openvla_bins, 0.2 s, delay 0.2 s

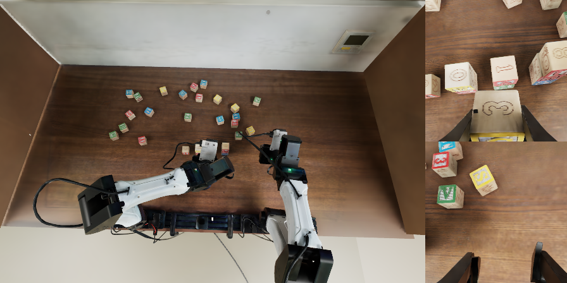R 217 25 862, -12 -32 94, 99 7 15, 43. L -17 58 847, 6 -35 93, 99 12 -2, 30. Camera 933, 0 -36 -93

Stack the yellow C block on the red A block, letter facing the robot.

128 128 128 128 128 128 111 132 130 129 134 128 126 47
